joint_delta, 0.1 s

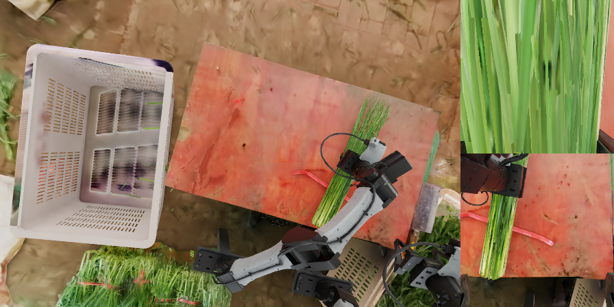R joints -14 76 99 -85 -7 -12, 270 -225 317, 49 1 -87, 0 -100 -1, 98. L joints -37 147 135 -61 -7 -24, 463 -147 43, 31 -8 -95, -21 -98 1, 64. Camera 387 312 953, -1 -6 -100, 25 -97 5

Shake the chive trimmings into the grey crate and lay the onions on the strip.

L500525506493501494490
